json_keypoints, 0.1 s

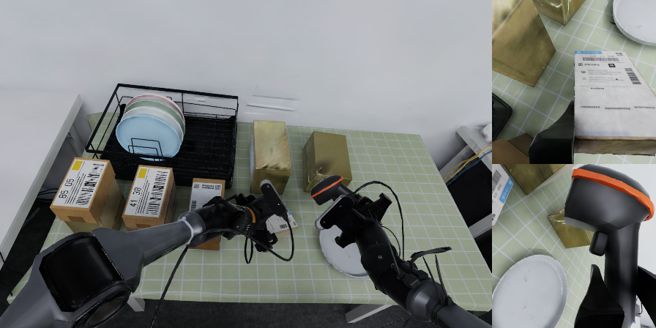R 301 -349 198, 81 -27 -53, 32 -55 77, 40. L 316 -150 95, 29 -51 -81, -93 -35 -11, 76. Camera 0 4 765, 60 -16 -79, -12 -99 11
{"right": {"points": [204.0, -316.5, 260.6, 291.1, -333.3, 174.5, 310.2, -365.7, 220.6]}, "left": {"points": [281.2, -89.7, 192.7, 271.0, -167.4, 89.9, 360.3, -133.3, 100.2]}}

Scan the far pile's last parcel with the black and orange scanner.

{"right": {"points": [204.2, -317.2, 259.7, 297.3, -344.2, 188.3, 303.8, -355.2, 203.7]}, "left": {"points": [281.3, -89.7, 192.9, 289.8, -160.3, 92.3, 341.7, -140.5, 98.3]}}
